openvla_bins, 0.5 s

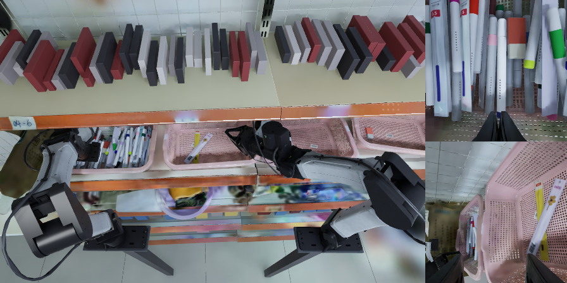R 66 -20 846, -72 -31 62, 42 51 75, 46. L -440 42 884, -20 13 97, 98 12 18, 5. Camera 867, -1 -55 -84

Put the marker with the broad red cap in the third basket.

128 128 128 128 128 128 120 119 129 138 107 83 148 52
